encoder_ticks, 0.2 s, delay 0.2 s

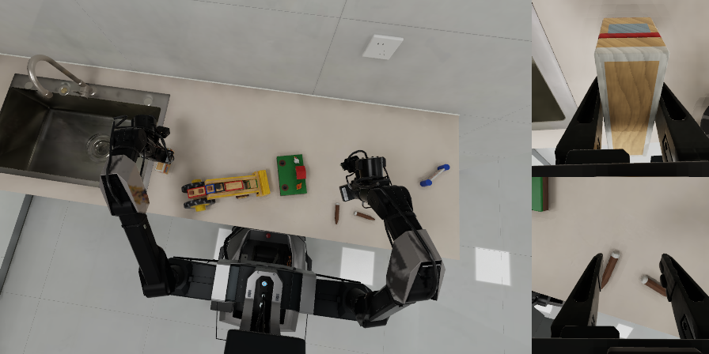R joints 14 121 -93 49 0 -10, 387 -242 155, 25 6 -97, 40 -91 4, 46. L joints 13 144 -119 63 1 19, 419 442 64, -1 1 -100, -9 -100 -1, 31. Camera 239 20 950, 18 3 -98, 13 -99 -1
2210,3422,988,2602,2044,1932,46,2200,3685,699,2768,2057,2264,31

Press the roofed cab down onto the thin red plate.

2210,3422,988,2602,2044,1932,47,2112,3518,782,2831,2054,2425,0
